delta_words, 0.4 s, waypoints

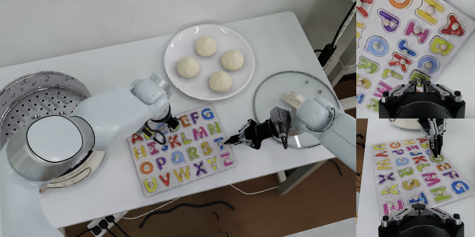R 152 1057 400, -72 70 -1, -2 -1 100, 0. L -18 1048 462, 20 96 20, -76 2 65, 8. Camera 1071, 0 91 42, 100 0 0

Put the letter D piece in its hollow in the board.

R right 1 down 3 near 2 tipaway 0 L down 2 near 1 tipaway 2 tipright 2 close 8
